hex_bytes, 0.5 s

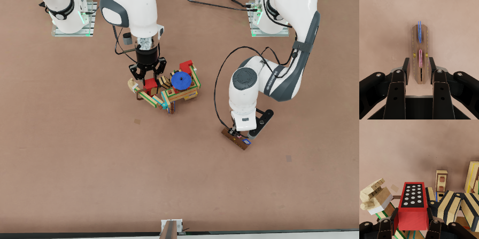R -106 850 447, -2 96 -29, 93 13 36, 45. L 264 940 270, 20 97 -17, -66 1 -75, 31. Camera 1050, 1 95 32, 100 -2 0

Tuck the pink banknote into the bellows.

800800800800800800F4D7E1809927800800800A7A
